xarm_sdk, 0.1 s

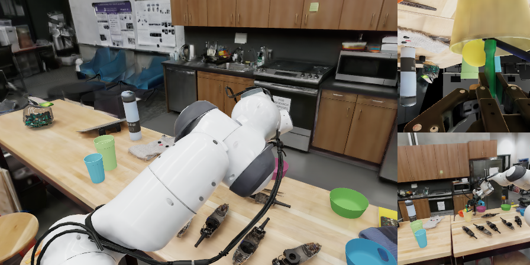R 682 176 158, -24 87 -44, -96 -26 0, 15. Camera -125 -305 676, 76 48 -43, 52 -85 -4
arm.set_servo_cartesian([681.6, 175.7, 158.1, 179.4, 64.2, -75.3])
arm.set_gripper_position(148)

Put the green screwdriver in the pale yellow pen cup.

arm.set_servo_cartesian([680.4, 176.3, 139.6, 179.9, 62.2, -75.3])
arm.set_gripper_position(0)
